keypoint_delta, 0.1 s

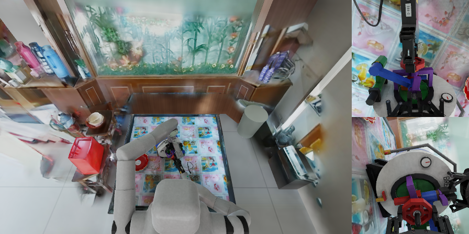R 3 1127 526, -44 2 90, 14 -99 9, 52. L -20 1063 572, 2 100 0, -90 1 -43, 9. Camera 1237, 1 77 64, 100 -1 0

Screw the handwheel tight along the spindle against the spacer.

R500499500496458498504547501 L500500500508500504491500496
